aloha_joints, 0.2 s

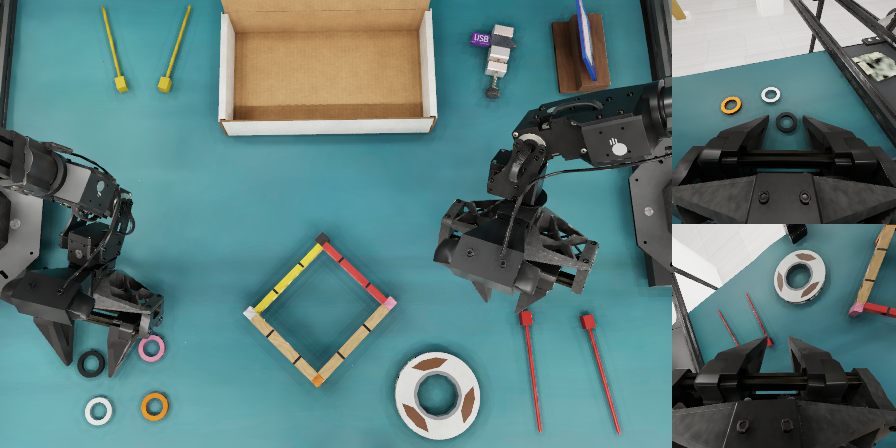R joints -5 2 41 46 61 -91, -107 -182 86, -63 -1 -78, 41 85 -34, 29. L joints 1 19 60 111 -63 -12, -166 302 14, -84 21 -50, 25 97 0, 50. Camera -166 4 766, 21 0 -98, -2 -100 0
[0.016, 0.332, 1.047, 1.943, -1.107, -0.201, 0.78, -0.093, 0.032, 0.721, 0.796, 1.067, -1.582, 0.46]

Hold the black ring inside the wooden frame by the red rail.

[0.016, 0.332, 1.047, 1.943, -1.107, -0.201, 0.79, -0.116, 0.031, 0.798, 0.854, 1.058, -1.844, 0.46]
